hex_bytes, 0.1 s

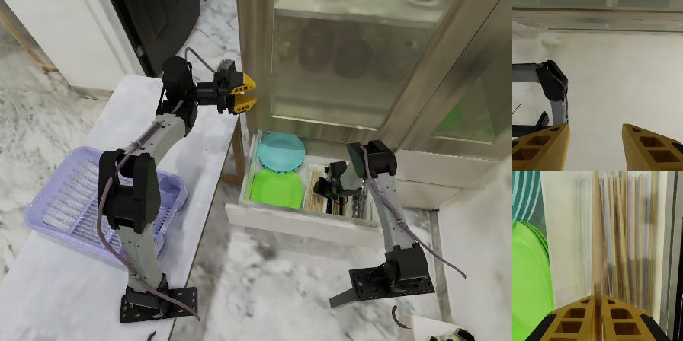R 235 1176 538, -35 86 37, 88 44 -20, 3. L -26 570 528, 100 0 1, 0 -100 3, 42. Camera 860, -2 88 47, 100 2 0

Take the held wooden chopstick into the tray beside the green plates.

7FF7EB8117B08097CBFFF8008008008008008008C9
